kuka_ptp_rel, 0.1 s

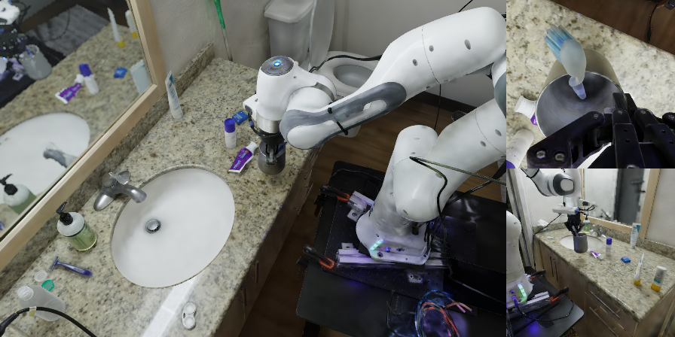R joints 5 -27 -8 -157 -5 131 -14, 367 -19 146, 0 -2 -100, -23 97 -2, 5. Camera 213 603 1000, 19 -55 -81, -95 -32 0

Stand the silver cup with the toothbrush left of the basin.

PTP_REL {A1 0.60, A2 0.47, A3 0.56, A4 0.39, A5 0.35, A6 0.14, A7 0.45}
GRIP(0.2)
